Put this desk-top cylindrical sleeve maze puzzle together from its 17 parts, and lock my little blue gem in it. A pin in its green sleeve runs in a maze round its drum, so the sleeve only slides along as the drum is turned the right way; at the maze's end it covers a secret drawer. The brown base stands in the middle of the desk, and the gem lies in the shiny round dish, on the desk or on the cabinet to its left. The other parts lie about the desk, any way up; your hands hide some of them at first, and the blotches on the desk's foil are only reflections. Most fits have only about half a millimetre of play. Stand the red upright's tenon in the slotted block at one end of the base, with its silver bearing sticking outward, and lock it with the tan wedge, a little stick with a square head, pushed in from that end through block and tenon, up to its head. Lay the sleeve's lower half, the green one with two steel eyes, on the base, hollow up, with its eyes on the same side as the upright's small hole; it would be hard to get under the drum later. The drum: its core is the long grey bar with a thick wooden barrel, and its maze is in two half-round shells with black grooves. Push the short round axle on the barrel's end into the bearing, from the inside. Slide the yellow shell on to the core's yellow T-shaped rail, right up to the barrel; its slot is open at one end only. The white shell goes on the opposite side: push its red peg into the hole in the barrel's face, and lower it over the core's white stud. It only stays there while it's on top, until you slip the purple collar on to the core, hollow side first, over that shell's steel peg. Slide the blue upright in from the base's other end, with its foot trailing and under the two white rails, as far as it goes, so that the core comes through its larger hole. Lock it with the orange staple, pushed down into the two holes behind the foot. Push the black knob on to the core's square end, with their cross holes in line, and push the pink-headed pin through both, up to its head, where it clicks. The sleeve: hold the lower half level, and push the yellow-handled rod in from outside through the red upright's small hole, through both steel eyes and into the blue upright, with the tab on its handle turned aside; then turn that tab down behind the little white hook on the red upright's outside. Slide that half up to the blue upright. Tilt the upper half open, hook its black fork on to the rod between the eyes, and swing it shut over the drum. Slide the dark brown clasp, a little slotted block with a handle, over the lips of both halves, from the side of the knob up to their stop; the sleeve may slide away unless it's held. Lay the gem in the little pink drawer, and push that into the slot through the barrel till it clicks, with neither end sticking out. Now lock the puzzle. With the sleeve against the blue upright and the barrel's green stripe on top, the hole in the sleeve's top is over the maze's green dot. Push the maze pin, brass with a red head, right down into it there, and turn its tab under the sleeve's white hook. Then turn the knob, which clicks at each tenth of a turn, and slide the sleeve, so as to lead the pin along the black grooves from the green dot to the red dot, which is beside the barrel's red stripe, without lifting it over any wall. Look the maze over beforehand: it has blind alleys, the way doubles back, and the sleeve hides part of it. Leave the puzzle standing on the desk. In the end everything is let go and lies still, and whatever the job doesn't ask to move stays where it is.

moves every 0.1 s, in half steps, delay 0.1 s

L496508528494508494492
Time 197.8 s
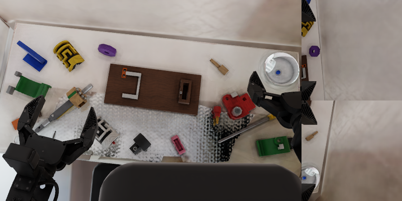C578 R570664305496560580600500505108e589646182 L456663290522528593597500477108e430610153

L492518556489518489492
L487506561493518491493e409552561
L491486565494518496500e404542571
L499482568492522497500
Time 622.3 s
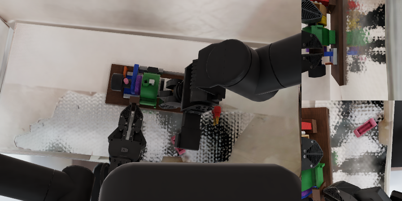C578 R506701290474597503404474512000e584577283 L487699288511549586401499514012e403636250

L514500497
L516500497
L514500499
L508500499e501506488
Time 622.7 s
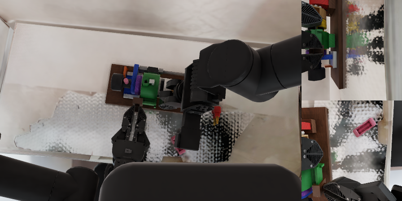C578 R506702290474596503404474513000e585578282 L489699287512549586401499514012e404638249

Re508508497 L504500500e497504488
Re508508497
hold
hold
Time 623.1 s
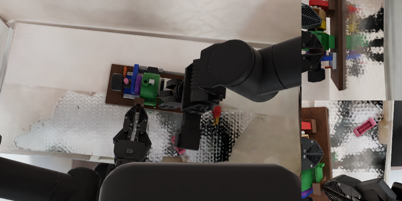C578 R506701290474596503404473513000e586579282 L490699287511549586401499513012e405639247

hold
L514498497
L522498496
L522500496
L516502497
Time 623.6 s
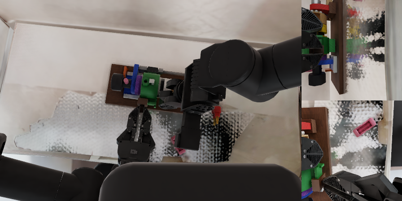C578 R506701290474596503404474513000e586579282 L493699287512549586401500514012e406640247

L516500497e507512485
L512500499e502510480
L512500497
L514498497
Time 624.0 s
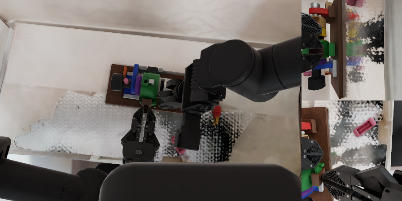C578 R506701290474596503404474513000e586579282 L495699287511549586401499514012e408642245

L512500499
L508500499
L508498499498500500490e497506482
L506498498e495504482
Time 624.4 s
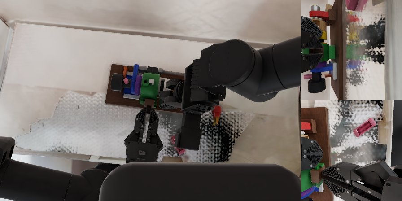C578 R506701290474596503404474513000e586579282 L497699286511549586401499514012e409643245

L504498498
L504498498
L504498498
L504498498
L504498498
L504498498
L504498498
L504498498
L502498500
L500500500
L500500500500500500515
L500500500500500500515
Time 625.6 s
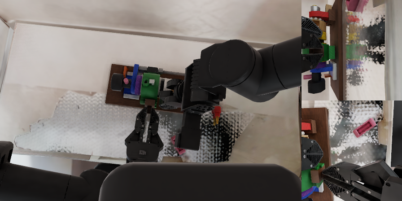C578 R507702290474596503404474513000e586579282 L497699286511550586401499513012e409644243

L500500500500500500513
L496502500500498502506
L494504502
L494504502
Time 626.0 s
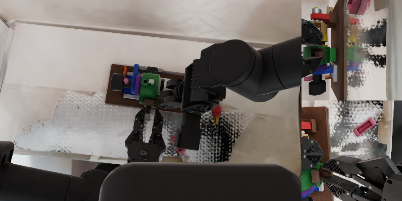C578 R506701290473596503404473513000e586579282 L498698286512550586401500514025e409644243

L492504501
L492504501
L492504501
L492504501
L492504501
L494504502
L496504502
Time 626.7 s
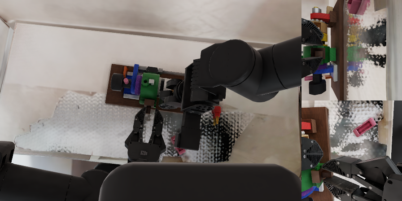C578 R506701290474596503404473513000e586579282 L498698286512550586401500514026e409644243

L496504502
hold
hold
R510492499
R520484498
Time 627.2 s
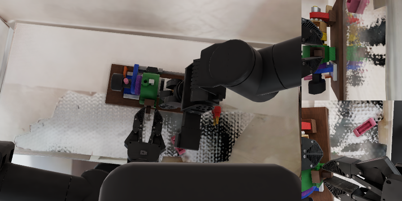C578 R506701290474596503404473513000e587578282 L498699286511550586401499513026e409644243

R538448503500496498500 L496472496484500501500
R548418508502492498500 L495444490468498501500
R552436522504480496500 L495440508473490490500e479482508
R558472525505470492500 L488464519479482484500e483490493
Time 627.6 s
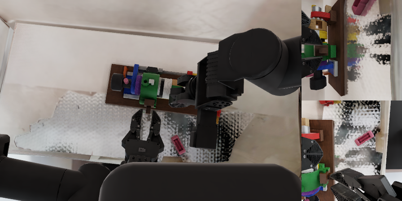C578 R513691289474597501404474507000e592570278 L496694285509562578401501511026e406641245

R560496531505468488500 L476490518477476484500
R558500529507466489500 L478490520477474482500
R556500527507464491500 L476492522479474482500
R556500525505466490500 L478492522479476482500
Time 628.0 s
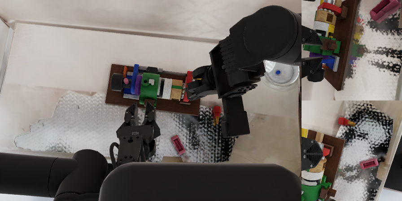C578 R525690293481598499404481481000e592564277 L492692288505574567401513493026e403639245

R556500527505466488500e474476504 L478494520479476482500
R554500526503466488500e474478504 L478490522480476480500
R556500527505466488500 L478490522480476480500
R554500526505466490500 L478490524479476482500
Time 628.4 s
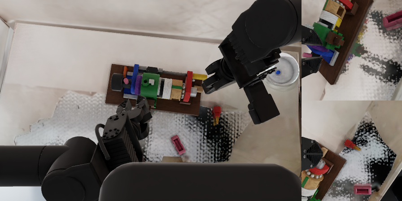C578 R536690298489599497411489456000e588560278 L487691291505584554406523473026e400636245

R553500520503466490500 L480490524479476482500
R552500522503466490500 L478490526481474482500e486486499
R553502520503464490500 L478490524481474482540e486486499
R553504520503464490500 L480494520479476482540
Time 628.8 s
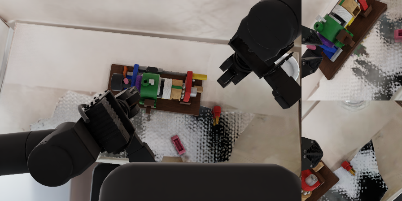C578 R548691302497600498427496431000e586559278 L482691295508592539418528450035e396632246

R549504518501466490523 L482494521479476482531
R549506516501466490523 L482494523479476482514
R547506516501466490520 L482496523481474482505
R547508512499466490507 L480496520481474484500
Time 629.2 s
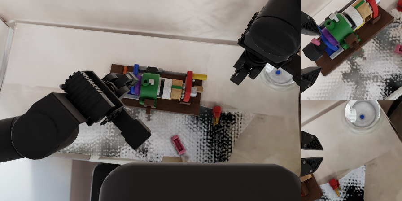C578 R556692306503600499445501417019e584558279 L479691298514595527430528434065e394629246

R545508512497464490500e502508502 L483500515479476484500
R545510512497464490500e506510502 L482498519479476482500
R542512507497466492500 L482500519479474482500
R542512505497466490500 L482500519479474484500
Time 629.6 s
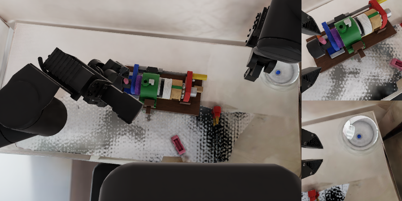C578 R566693310511599500469503405023e584559279 L476691300522596514446524419066e392626245

R546512508497466490500 L483500517479476484500
R545510510497466490500 L482500519479474484500
R547510510499466490500 L482500519479474484500
R545510510499464490500e512506497 L485502517479474482500e492488499
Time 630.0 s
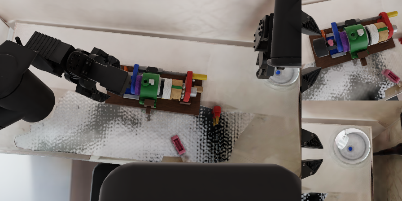C578 R574696312517598502495503400023e583559279 L473691302532595503464515408066e390625244

R548510508497466490500e516508497 L485502517479474482500e490486501
R546512506497468492500 L480502518479476484500
R544512504497468492500 L495516516485482489500
R542510503497472492500 L505530508491488493500
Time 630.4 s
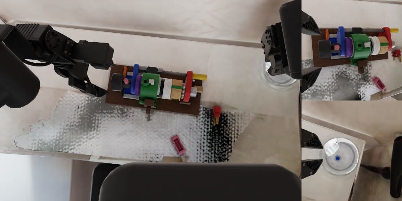C578 R583698316522597507521502402023e585560279 L471692305543590495482504402066e389624244

R532506505497478492500e520510496 L514530499493492493500
R518502501498490496500e529512492 L512526497494496496500e503502508
R502504494 L512520497e501496510
R498502496 L506514500
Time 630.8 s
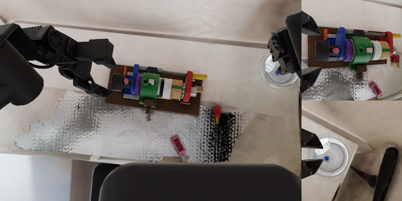C578 R588699317526596509533500406023e588561278 L473697305547588493487499401066e391627244

L508512501
Re516508495 L508512501
Re518510495 L508512501
R498502494 L508514501
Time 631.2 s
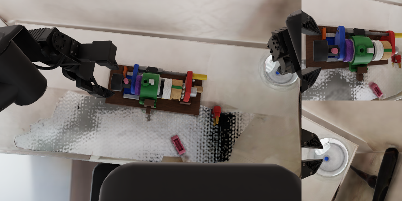C578 R588699317526596509533500406023e589562278 L474700305547588493487499401066e392627245

R498500496 L508510499
L504504500e497492508
Le495490508
hold
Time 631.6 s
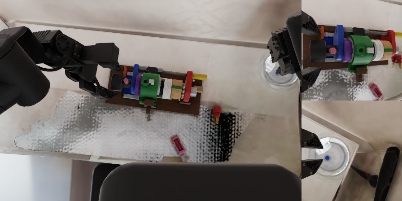C578 R588699316525596509533500406023e590562278 L475701305547588493487499401066e392627246

hold
hold
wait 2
R510522501 L500498500502500502490
R516538501 L500498502502498502490
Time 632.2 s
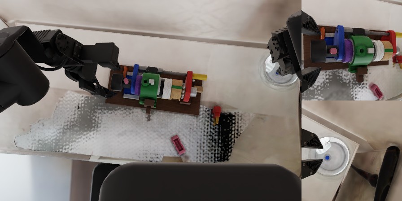C578 R588699316525596509533500406023e590563278 L475701305547588493487499401065e392627246

R518544497 L500496502502500500492
R516536497
R514528499
R510518499
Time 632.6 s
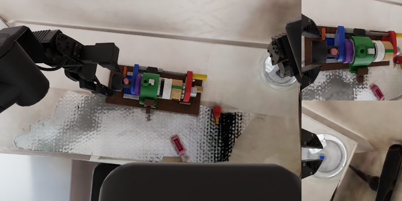C578 R591706317525596509533500406023e591568279 L475701305546588494487500401057e392627246

R508516499
R506516500
R506516500
R506516500
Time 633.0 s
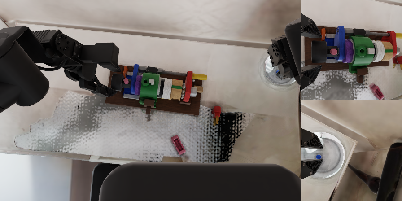C578 R592709317525596509533500406023e591571279 L475701305546588494487500401057e392626246

R506516500e508520499
R504516500e510522499 Le497492508
R502514500 Le497492508
R502508500
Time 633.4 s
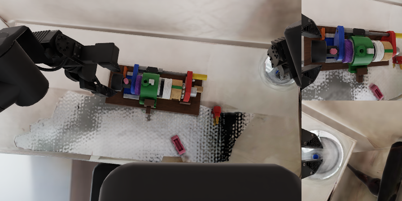C578 R593712317525596509533500406023e592574279 L475701305547588494487500401057e392626246

R502504498
R500504496500500500478 L502500500500500502460
R500504496500500500478 L500500500500500500460
R502504494498502500485 L502500500500500500460
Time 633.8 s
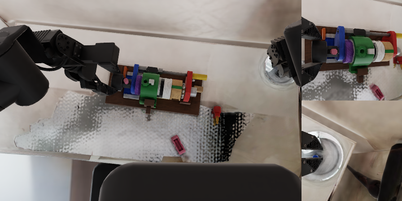C578 R593712318525596510533501406013e592574279 L475701305546589494487500401046e391625247

R501504492498502500492 L500500500500500500460
R500504494498500500492 L500500500500500500460
R500504494498500500492 L500500500500500500460
R500504494
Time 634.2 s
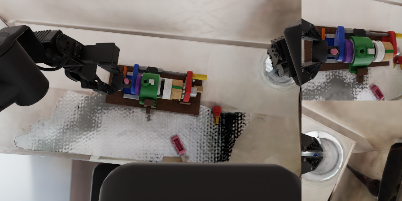C578 R593712318525596509533500405010e592573279 L475701305546589494487500401044e391625247

R500506494
R500506494
R500504494
R500504494
R500504494
R500504494
R500504494
R498460494
R495414492
R475418490502512498492
R456448476502524498492
R452478474500518502492
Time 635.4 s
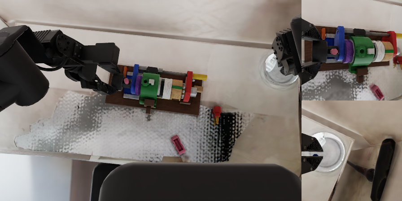C578 R590700314527596506526499403010e593565277 L475701305546589494487500401044e391625247

R452490476502520502492
R446498468500528500492e471508516
R448502470498520500492e473510516
R452502474500520500492
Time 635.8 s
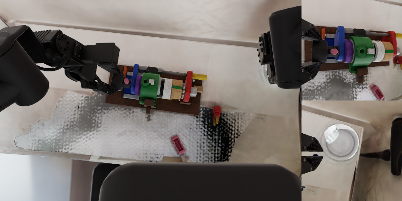C578 R579697307527596501507499400010e589566279 L475701305546589494487500401044e391625247

R447504464500528500492
R450504472500520502492
R450504474500520502492
R447502466498530500492
